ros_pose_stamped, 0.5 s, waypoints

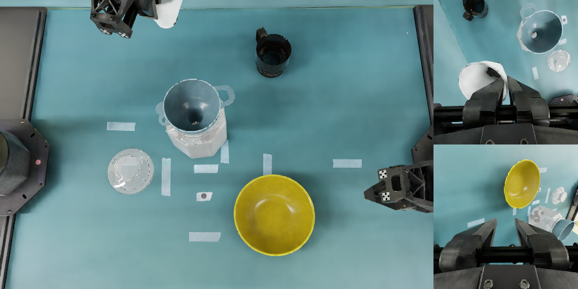R -75 -240 172, -1 54 -84, -2 84 54, 29. L 181 108 285, 1 -22 -98, -95 29 -8, 2. Camera -168 -15 779, 28 5 -96, 2 -100 -4
right_pose: {position: {x: -0.0751, y: -0.2397, z: 0.1718}, orientation: {x: 0.012, y: -0.960, z: -0.280, w: 0.003}}
right_gripper: {position: 0.0291}
left_pose: {position: {x: 0.1811, y: 0.1078, z: 0.2851}, orientation: {x: 0.589, y: -0.800, z: 0.093, w: 0.059}}
left_gripper: {position: 0.0015}

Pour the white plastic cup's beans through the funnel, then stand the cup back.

right_pose: {position: {x: -0.0750, y: -0.2397, z: 0.1718}, orientation: {x: 0.012, y: -0.960, z: -0.280, w: 0.002}}
right_gripper: {position: 0.0304}
left_pose: {position: {x: 0.1128, y: 0.0794, z: 0.2971}, orientation: {x: 0.661, y: -0.744, z: 0.048, w: 0.084}}
left_gripper: {position: 0.0010}
